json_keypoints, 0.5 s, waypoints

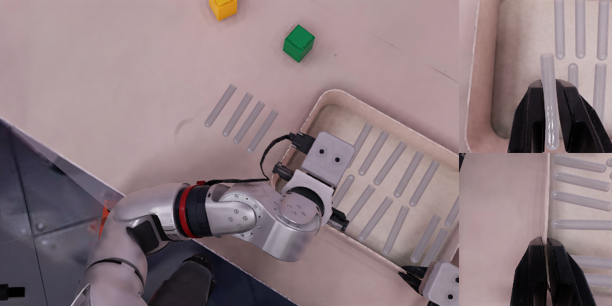R 246 -128 43, 6 76 -65, 99 4 13, 4. L 307 27 48, 64 -7 -77, 0 -100 8, 12. Camera 70 41 922, 22 13 -97, 49 -87 0
{"right": {"points": [239.1, -219.1, 120.6, 234.1, -128.3, 41.4, 257.7, -127.4, 44.4]}, "left": {"points": [229.7, 34.3, 139.9, 306.5, 10.8, 49.3, 306.6, 42.2, 46.8]}}

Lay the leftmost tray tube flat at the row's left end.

{"right": {"points": [239.1, -219.0, 120.6, 235.9, -128.2, 41.7, 255.7, -127.5, 44.2]}, "left": {"points": [241.7, 80.4, 162.1, 323.0, 61.7, 75.2, 323.3, 81.7, 73.6]}}
